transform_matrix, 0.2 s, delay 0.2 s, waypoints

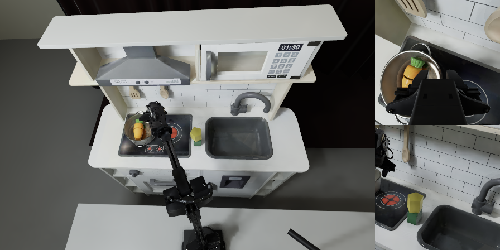R 414 171 134, 43 32 -84, 35 -92 -17, 28. Camera 0 0 775, 50 5 -86, -1 -100 -7
matrix: 0.832 0.345 0.435 0.414 0.217 -0.923 0.318 0.171 0.511 -0.170 -0.843 0.134; gripper: 0.028

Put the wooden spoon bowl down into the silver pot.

matrix: 0.709 0.199 0.677 0.421 0.090 -0.977 0.193 0.156 0.700 -0.076 -0.710 0.173; gripper: 0.036
